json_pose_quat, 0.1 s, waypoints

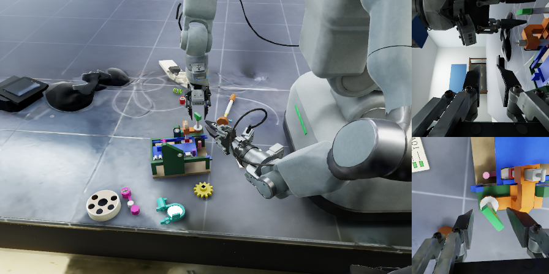R 380 -96 139, 0 2 -100, 100 9 0, 45. L 349 58 227, 62 -79 -1, 0 0 -100, 20. Camera 368 863 873, -1 -76 -65, -100 2 0
{"right": {"position": [0.380, -0.096, 0.139], "rotation": [0.008, -0.675, -0.738, -0.007], "gripper": 0.045}, "left": {"position": [0.349, 0.058, 0.227], "rotation": [0.230, -0.232, 0.670, -0.667], "gripper": 0.020}}

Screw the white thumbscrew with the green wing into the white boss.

{"right": {"position": [0.382, -0.104, 0.140], "rotation": [-0.002, -0.412, -0.911, -0.003], "gripper": 0.047}, "left": {"rotation": [0.230, -0.232, 0.671, -0.666]}}
